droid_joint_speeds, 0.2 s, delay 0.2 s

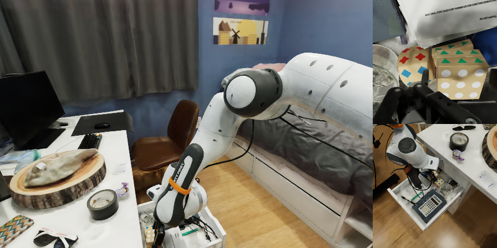R joints 11 70 19 -101 -4 181 -52, 511 361 -173, 6 34 -94, -96 28 4, 80. Camera -15 442 526, 85 -38 -37, -42 -91 -3

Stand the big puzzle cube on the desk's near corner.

[-0.01, -0.01, 0.00, -0.01, 0.00, 0.00, -0.01, 0.09]
